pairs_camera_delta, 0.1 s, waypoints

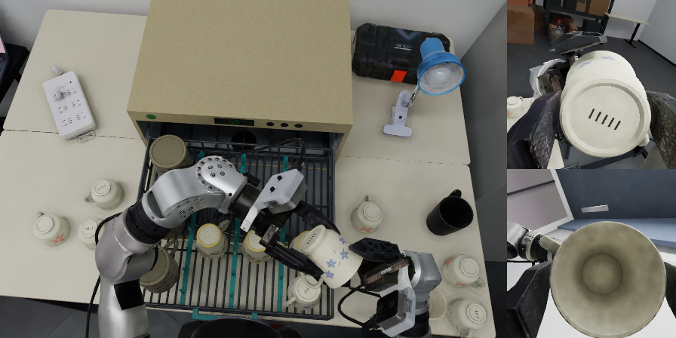R 109 122 553, -83 -21 -52, 53 -54 -65, 76. L 93 107 553, 85 52 -11, -48 66 -57, 59. Camera 958, 0 -40 -92

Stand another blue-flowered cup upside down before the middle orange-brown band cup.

R: position x=+10 y=+2 z=+8 rotation rx=-0.8 ry=+0.4 rz=+0.1 grip=+1 | L: position x=+1 y=+0 z=+0 rotation rx=+0.1 ry=-0.1 rz=-0.5 grip=-20
